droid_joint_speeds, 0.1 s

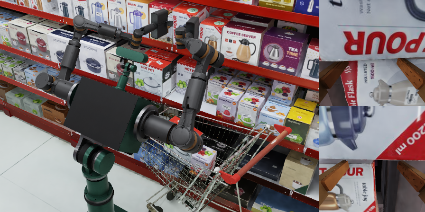R joints 84 99 -28 -64 48 46 8, 824 -56 510, 97 22 1, 0 -2 100, 72. L joints -86 82 33 -89 -37 56 -19, 825 113 512, 99 -11 0, 0 2 -100, 72. Base. Head 0 30. Camera -827 -906 1237, 69 46 -56, 55 -83 0

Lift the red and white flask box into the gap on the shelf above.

[0.02, -0.06, 0.00, -0.11, -0.03, -0.07, 0.05, 0.00, 0.03, -0.09, -0.02, -0.10, 0.11, -0.08, -0.01, 0.01, 0.000, 0.000, 0.00, 0.00, 0.00]
